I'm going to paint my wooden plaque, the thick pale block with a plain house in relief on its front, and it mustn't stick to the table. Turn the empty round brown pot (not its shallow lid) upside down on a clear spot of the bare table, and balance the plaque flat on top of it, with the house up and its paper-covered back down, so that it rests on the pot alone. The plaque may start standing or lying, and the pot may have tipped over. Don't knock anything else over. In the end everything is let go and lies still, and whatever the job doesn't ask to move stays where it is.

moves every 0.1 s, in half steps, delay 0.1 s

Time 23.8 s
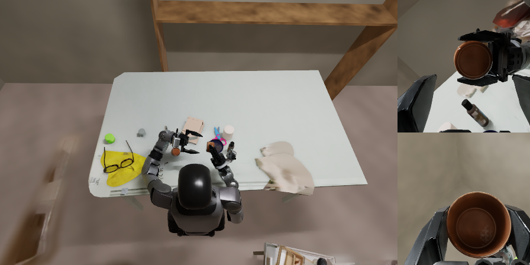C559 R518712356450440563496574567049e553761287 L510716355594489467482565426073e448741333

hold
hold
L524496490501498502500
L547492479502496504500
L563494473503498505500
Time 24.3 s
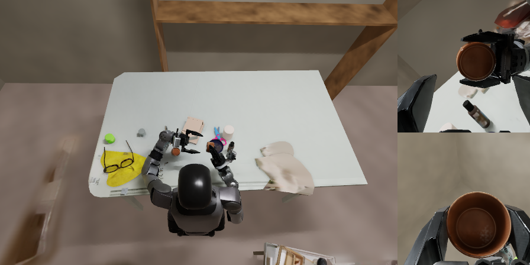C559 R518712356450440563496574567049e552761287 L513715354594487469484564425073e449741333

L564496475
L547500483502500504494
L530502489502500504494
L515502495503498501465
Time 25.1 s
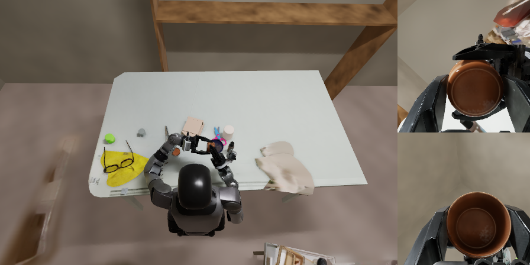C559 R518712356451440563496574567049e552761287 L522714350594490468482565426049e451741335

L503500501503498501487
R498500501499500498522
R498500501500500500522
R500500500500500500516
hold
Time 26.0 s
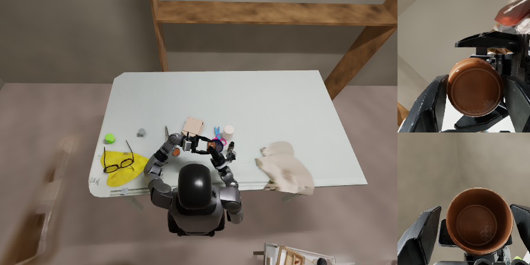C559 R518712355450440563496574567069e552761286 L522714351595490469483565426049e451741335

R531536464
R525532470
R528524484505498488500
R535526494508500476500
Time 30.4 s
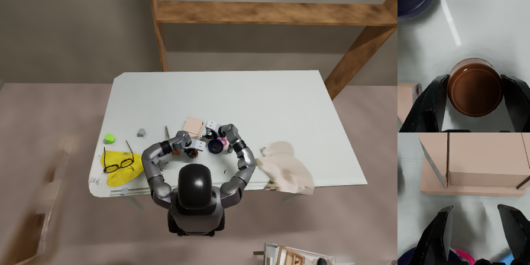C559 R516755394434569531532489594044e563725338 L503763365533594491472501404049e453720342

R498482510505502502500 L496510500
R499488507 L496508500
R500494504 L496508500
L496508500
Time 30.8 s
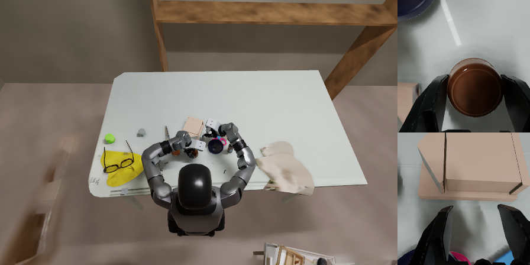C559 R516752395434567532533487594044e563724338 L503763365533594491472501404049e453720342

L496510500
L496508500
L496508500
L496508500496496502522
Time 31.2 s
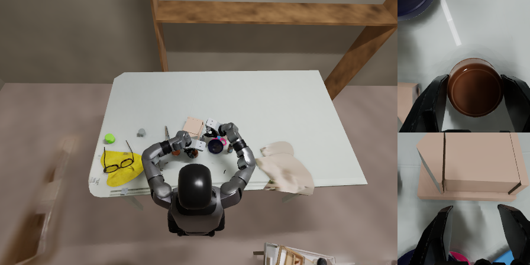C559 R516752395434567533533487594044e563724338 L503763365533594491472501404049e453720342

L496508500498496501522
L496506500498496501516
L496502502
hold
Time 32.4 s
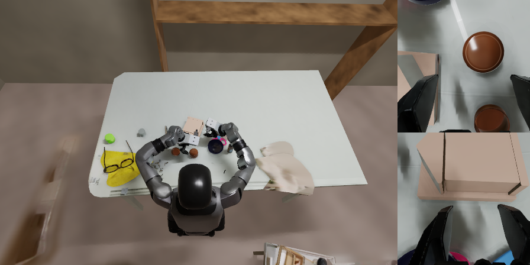C559 R516752395434567533533487594044e563724338 L494753372539592503472515405069e446716338

L468486565546510484486
L469484567546508484486
L471482568543508483477
L469482567541506484484
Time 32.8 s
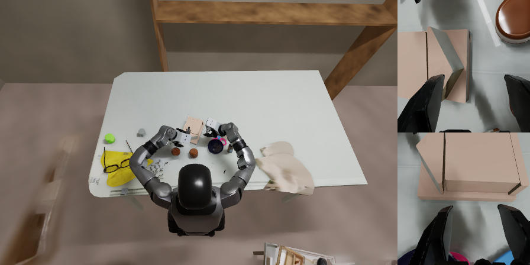C559 R516752395434567533533487594044e563724338 L489752381547586521471537412054e441718334

L470482566539506485477
L472484561538504486484
L481488543527504491491
L487490536524504490484
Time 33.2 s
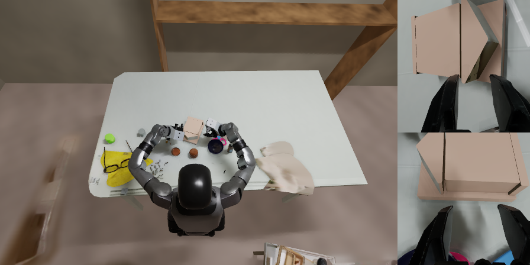C559 R516752395434567533533487594044e563724338 L484751391555575536474557422028e439721333

L487494533522502491485
L485496532521500489491
L489494523517500494500
L492496520515502495500
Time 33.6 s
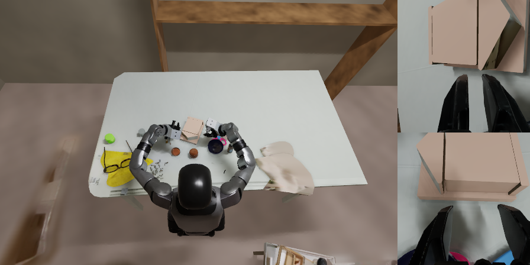C559 R516752395434567533533487594044e563724338 L482750397560567545477567430013e440723333

L495500516513502496500
L495502516513500494500
L496500513511500495500
L495500512511500495500
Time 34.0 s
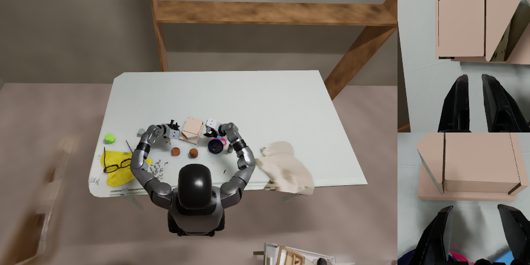C559 R516752395434567533533487594044e563724338 L480751400561562549478573435013e440724333

L495500512511500495500
L495502512509500496500
L499500507507502496500
hold
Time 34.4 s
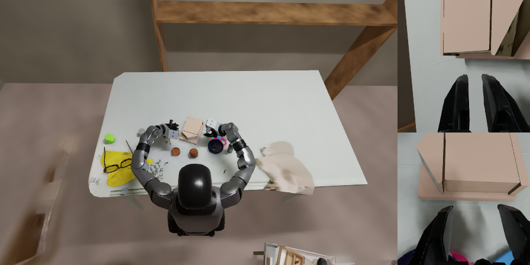C559 R516752395434567533533487594044e563724338 L479751402563557552481577439013e441726334

hold
hold
hold
R487512506 L518510513504504498500
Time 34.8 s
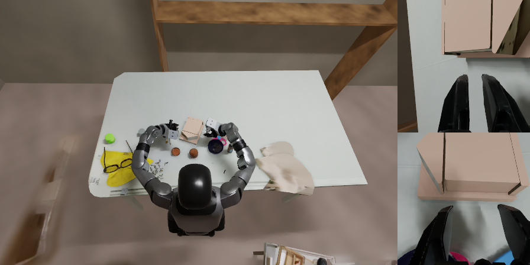C559 R516752395434567533533487594044e562724338 L479751402564556553481578440013e442726334

R477522512 L534522523507506496500
R481520512 L526520521505506497500
R486518512503502501500 L517518521506504499500
R486518512 L517516521506504499500
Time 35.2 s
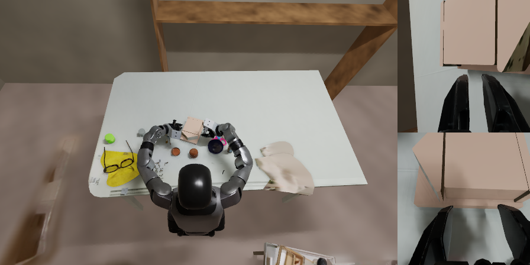C559 R512755397433567532533487594044e559726340 L484754405567553552481580443013e447728338

R485518510 L520516517506504499500
R490516507 L506512508
R490512507 L506510499
R486504503500498500500 L515502495502504504500
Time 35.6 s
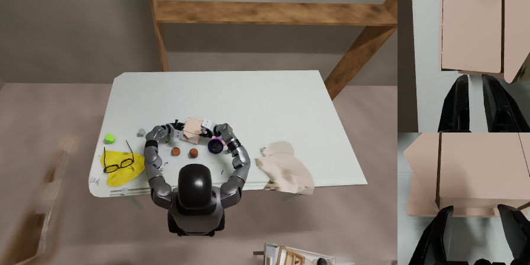C559 R509758398433566533533487593044e557727340 L487757407569550553482582445013e454728341

R487498500501496502500 L519502493501506502500
R486494498504494503500 L524500490500508500500
R485494496504494503500 L524500490500510500500
R482492496502494504500 L526498489500510500500
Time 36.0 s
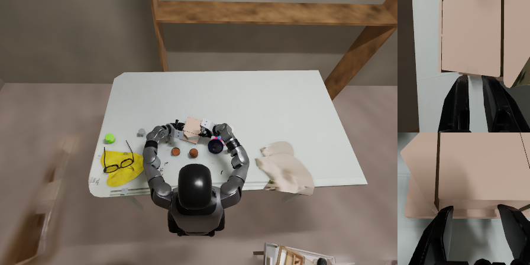C559 R509758399434567534534487593044e556727341 L487757407568551554482582445013e453729340

R481492494502494504500 L528498488502512499500
R477490494503492505500 L535494485502514499500
R475488495503492505500 L538494486501514497500
R475488495503492505500 L539494485501516497500
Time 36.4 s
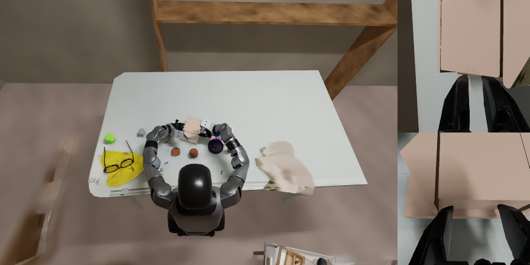C559 R509758399434567534533486593044e556727341 L487757407567551554482581445013e453729340

R477488494503492505500 L538494486503516496500
R477488494503492505500 L537494484503516496500
R477488494504492504500 L537492484502516499500
R477488494503492505500 L537494484502514499500
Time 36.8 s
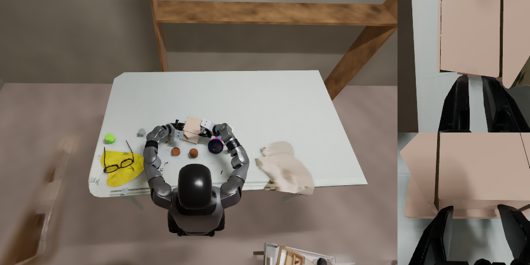C559 R509758399434567534534486593044e556727341 L487757407568551554483582445012e453729340

R477488494503492505500 L537494484502514499500
R477488494503492505500 L537492484503514496500
R478488496504492504500 L538494486503516496500
R477488494504492504500 L538492486503516496500
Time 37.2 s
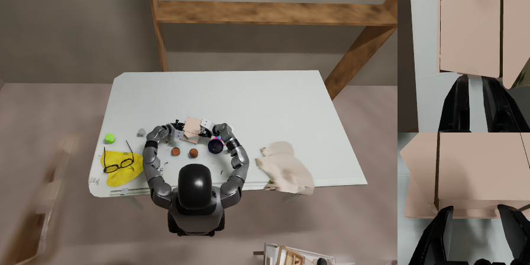C559 R509758399434567534534487593044e556727341 L487757407567551554482581445012e453729340

R477488494503492505500 L537494484501516497500
R477488494503492505500 L537492484502516499500
R477488494503492505500 L537492484502516499500
R471482492504490509500 L543486483505518497500
R465476493505488511500 L549480482509522496500
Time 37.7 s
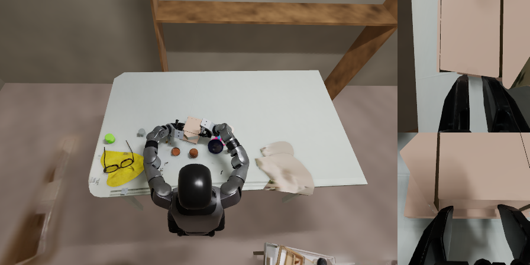C559 R509758399434567534534486593044e556727341 L487757407567551554482581445012e453728340

R465466493505488511500 L550470484511522495500
R465460493505488511500 L550460484511522495500
R468450489505488511500 L550450479509520496500
R470444486504488509500 L551442477508520494500
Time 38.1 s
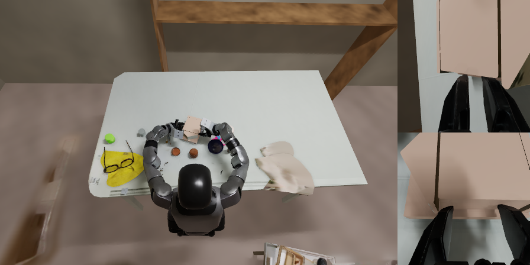C559 R509756399433566534533486593044e556726341 L487756408567551554481582447012e452728340

R471442477504488509500 L553438467506518490500
R473444469504490507500 L554442460504518489500
R473446455504488507500 L554444446502518490500
R477448449504488507500 L553446440502516490500
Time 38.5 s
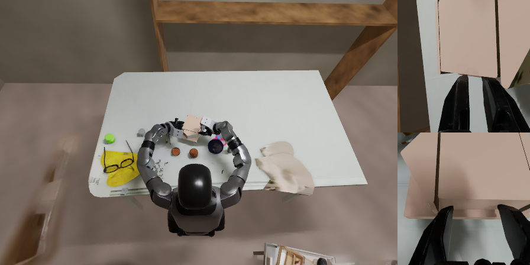C559 R509750396433566534533486593044e558724340 L487749405567551554480583448012e445726337

R474458444504486507500 L551456432502516490500
R478470446502488508500 L552464434502516490500
R479476453502488508500 L550470439502516490500
R477478467504490507500 L549472455504516489500
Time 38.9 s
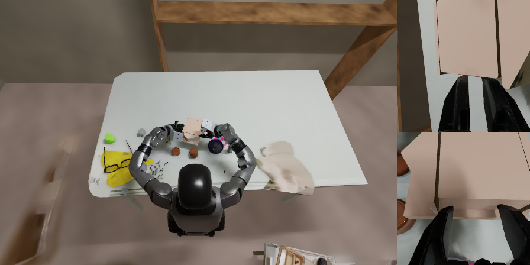C559 R509746389433566533531486594044e563723338 L488745397566551554480582447012e438725331

R477480471504490507500 L547476459504516489500
R478482473504490507500 L547478459504518489500
R477484471504488507500 L546478457504518489500
R479484475504490507500 L546480462504518489500e498512496
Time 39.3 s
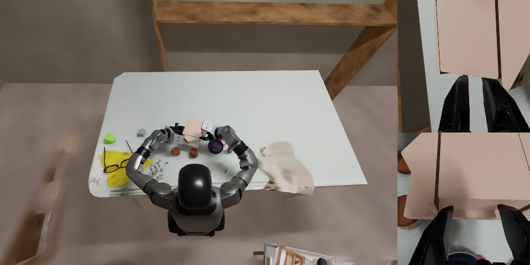C559 R510745386433567533531485594044e565723337 L488744394566551555480582447012e436724329

R478484478503490510500 L545480464502518490500e499512498
R478484478503490510500 L545478464504518491500
R476484479504490509500 L543476465505518493500
R478484478504490507500 L545478464505518493500
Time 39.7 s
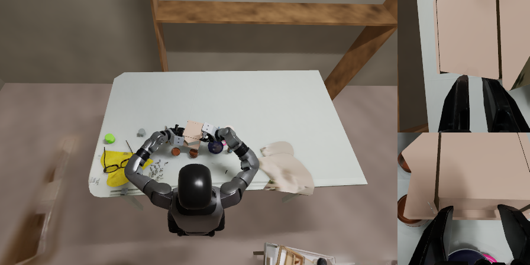C559 R510745383433567532531486594044e566723336 L488744391566551555481582446012e435725327

R478484482504490507500 L545478469504518491500
R478486487502490508500 L544480471504518491500
R477486489503490510500 L541480475504518491500
R477486489503490510500 L542482477504520489500
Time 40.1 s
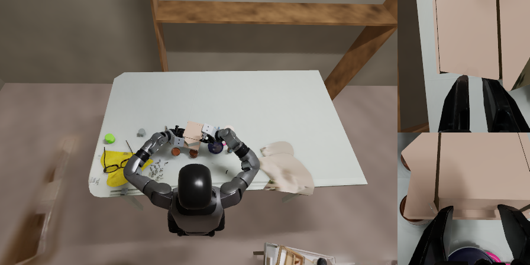C559 R510744382433567532531485594044e567723335 L489744390565552555481582446012e434725326

R477486489503490510500 L542482477504520489500
R475486490504490507500 L542480477504520489500
R475486490504490507500 L542480477504518491500
R475486490504488507500 L542480477504518491500
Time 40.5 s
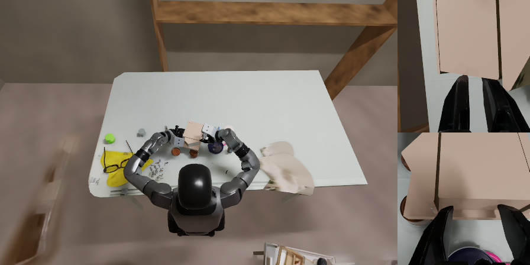C559 R510744382433567533531486594044e567724335 L489744390566552555481582446012e433725326

R479488468502488508500 L541482453504516491500
R482490446502490508500 L539484429504514491500
R482490428503488510500 L543484411504516489500
R485486429503490510500 L544484413502514490500
R488488435504490507500 L544484418504514489500
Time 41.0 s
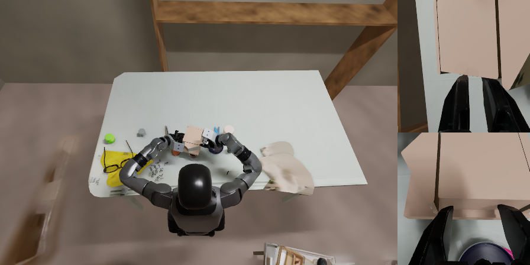C559 R510745373432566531530486595044e570726332 L489745381565552556481582446012e430723320

R487490442504490507500 L540486424502514490500
R485490456504490507500 L540488437502516490500
R485494465502492508500 L538490447502516490500
R485498470502492508500 L538496452502514490500
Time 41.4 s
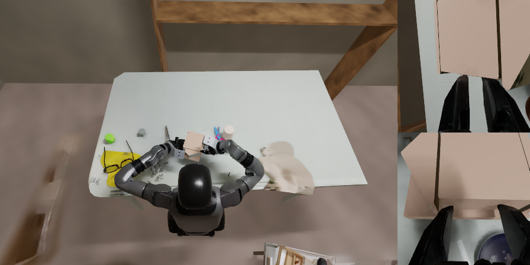C559 R511745367432566531529486595044e572728329 L489745374564551557482582446012e427721315

R484498472502492508500 L538496456502516490500
R482498478503492510500 L537496462502516490500
R482498482503492510500 L536498464502516490500
R481500485503492510500 L534502465502516490500
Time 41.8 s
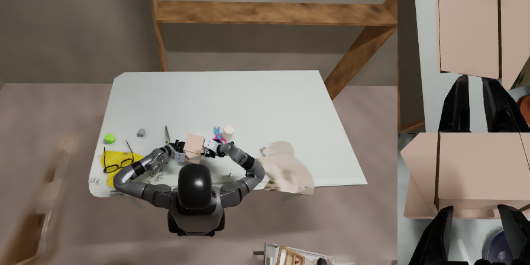C559 R512747364432567531529485595044e573729327 L490746371564551558483583446012e427720314

R480494487503490510500 L534500470503516492500
R479494490503490510500 L533500472501518493500
R480496492503490510500 L534500474501518493500
R479498490503492510500 L534500474501518493500
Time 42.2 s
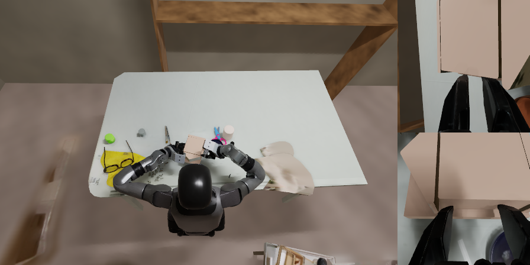C559 R512749363432566531529486595044e574730326 L490748370564550558483583447012e427720313

R480496492503492510500 L534500474501518493500e501520502
R480494492503492510500 L534498474502516490500e501518502
R479492495503492510500 L533492477503516492500
R479492493502492508500 L534488474503518492500
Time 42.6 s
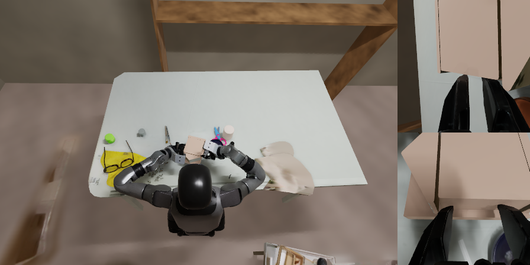C559 R512750363432566531529486595044e574731325 L490749370564550558484583446012e427722313

R480492492502492508500 L534490474501518493500
R481490494502492508500 L534490474501518493500
R481490494502492508500 L534490474501518493500
R481490494502492508500 L534488474503518492500
R481490494502492508500 L534490474503518492500
R481490494502492508500 L536490473503518492500
R486494494502494508500 L530492479501514493500
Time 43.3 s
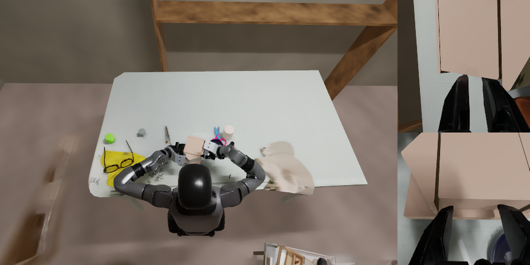C559 R511750363432566531529485595044e574731325 L490749370564551558483583446012e427722313

R488496495501496506500 L522496482500512496500
R491498496500496504500 L516498487500508496500
R494498496499498503500 L512500492501504497500
R497500495 L507500496499504498500
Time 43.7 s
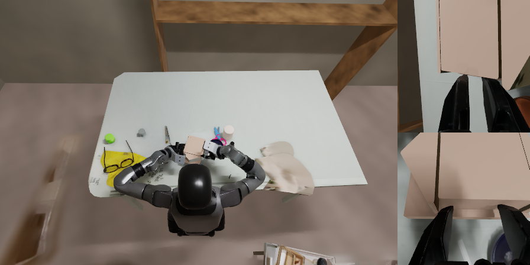C559 R511750363432566531529485595044e574731325 L490749370564550558483583447012e427722313

R502500495 L500502500500502500500
R512496492 L491498500
R520492490 L481494503
R531486491498500501510 L469488500500500500506
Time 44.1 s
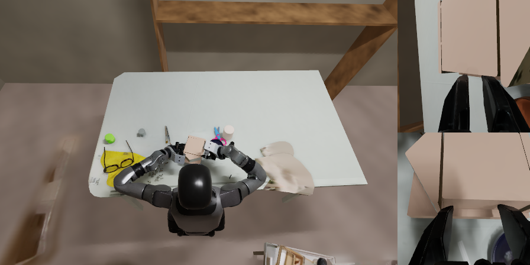C559 R512749362431565531528485595044e575730324 L489749370565550558483583447012e426721312

R531482491498500501510 L464486496499498498506
R527482491498500501506 L469486491
R526472489498500501517 L470474486498500496517
R529460490496500502517 L468464480498500496517
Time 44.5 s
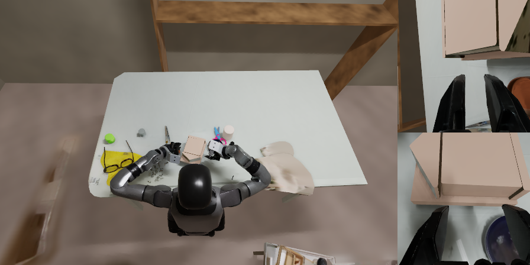C559 R517746361431565531528484595056e579727320 L484746370564550558482583448021e425716308

R521470492496500502510 L479472486498500496509
R509488496 L496486491
R504502498 L502498499
R504504500 L496502500
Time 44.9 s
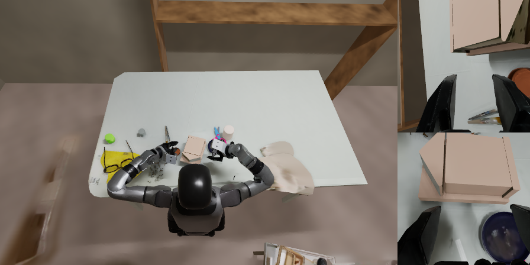C559 R520741360431565531527483595069e580724319 L481742367565549558483584448033e425710304

R504504500 L496504500
R504504500 L496504500
R504504498 L496504502
R504504498 L496502502
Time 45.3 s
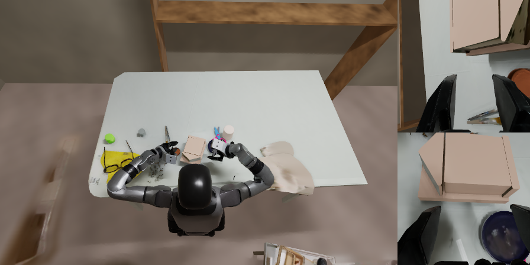C559 R520741360431565531527485595069e580724319 L481742367565549557483583447033e425710304

hold
hold
hold
hold
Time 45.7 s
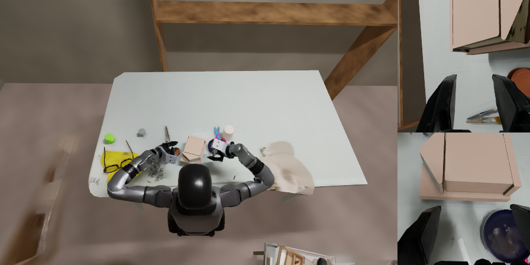C559 R520742360431565530528485595069e580724318 L480742368565549558484583447033e425710304

hold
hold
hold
hold
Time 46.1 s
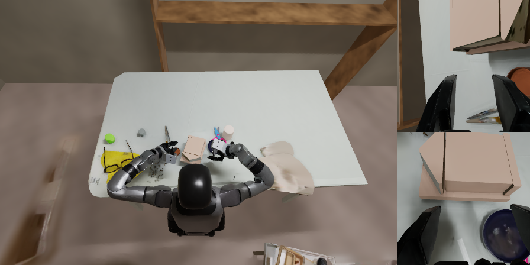C559 R520742360431565530528485595069e580724318 L480742368565549558484583447033e425710304

hold
hold
hold
hold
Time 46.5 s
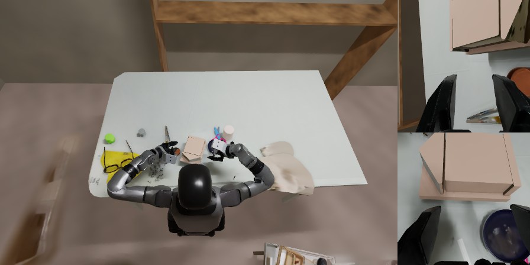C559 R520742360431565530528485595069e580724318 L480742368565549558484583447033e425710304

hold
hold
hold
hold
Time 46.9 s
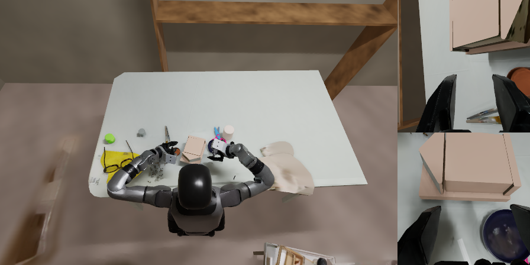C559 R520742360431565530528485595069e580724318 L480742368565549558484583447033e425710304

done
